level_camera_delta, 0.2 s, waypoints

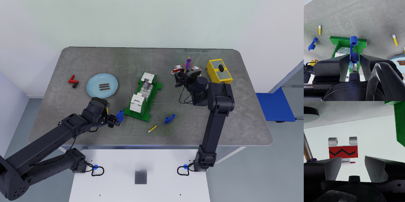R 183 820 696, -55 11 83, -83 -21 -53, 43. L -174 796 377, 43 77 47, -87 23 43, 18. Camera 928, 2 85 52, 100 -2 0

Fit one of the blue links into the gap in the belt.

R474478480484490515481 L504474509493502480487
